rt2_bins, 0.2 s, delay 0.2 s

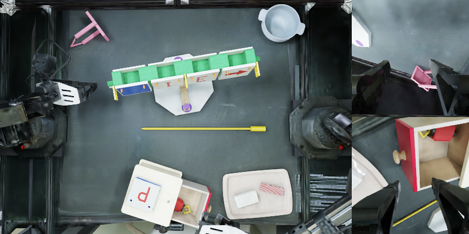R -252 -99 141, 13 27 -95, 33 90 30, 39. L 135 279 103, 46 -41 -78, 16 91 -38, 62. Camera 4 -9 862, 4 1 -100, 0 -100 -1

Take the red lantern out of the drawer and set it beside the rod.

0 129 135 130 120 132 176 90 128 128 128 128 128 128 0
